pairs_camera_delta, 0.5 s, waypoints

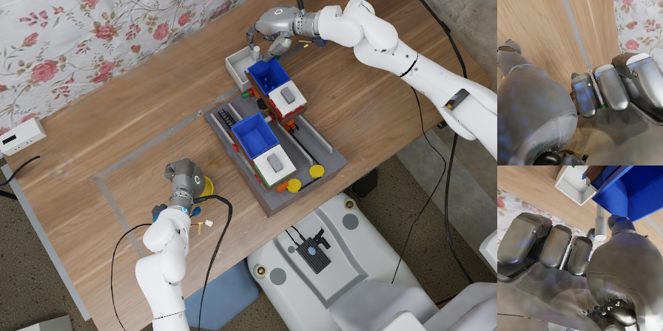R 25 -303 1078, -22 37 90, 54 82 -21, 24, tips -60 -144 235, -58 -178 236, -29 -143 139, -8 -143 134, 11 -149 126. L -201 41 1099, -66 -10 74, 37 -90 21, 88, tips -77 118 220, -79 224 220, -33 153 124, -12 156 120, 8 161 112. Camera 1205, 0 -24 -97

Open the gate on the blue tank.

R: position x=-2 y=-1 z=+0 rotation rx=+0.3 ry=+0.0 rz=+0.0 grip=-24 thumb thumb_x=+3 thumb_y=-5 thumb_z=-2 index index_x=+2 index_y=+6 index_z=-2 | L: position x=+0 y=+0 z=+0 rotation rx=+0.1 ry=-0.1 rz=+0.0 grip=+2 thumb thumb_x=+0 thumb_y=+0 thumb_z=+0 index index_x=+0 index_y=-1 index_z=+0 middle middle_x=+0 middle_y=+0 middle_z=+0
